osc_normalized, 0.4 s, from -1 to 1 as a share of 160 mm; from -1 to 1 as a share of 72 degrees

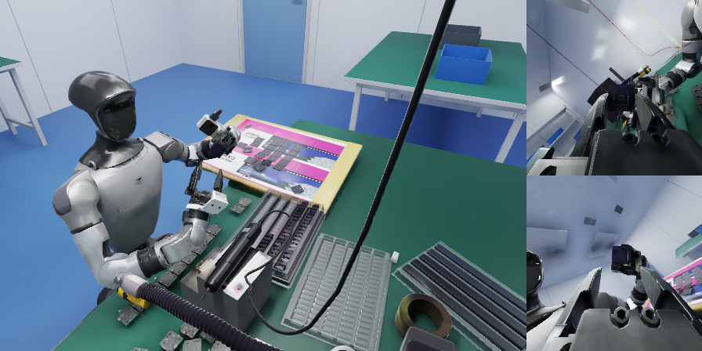R 194 103 272, -20 78 60, 50 61 -62, 54. L 183 154 303, 33 -91 25, -52 -40 -75, 36. Camera 641 -440 729, -39 72 -57, 88 47 0

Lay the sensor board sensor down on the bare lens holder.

[0.000, 0.000, 0.000, 0.000, 0.000, 0.000, -0.33, 0.002, 0.001, 0.000, -0.003, 0.004, 0.001, 0.37]
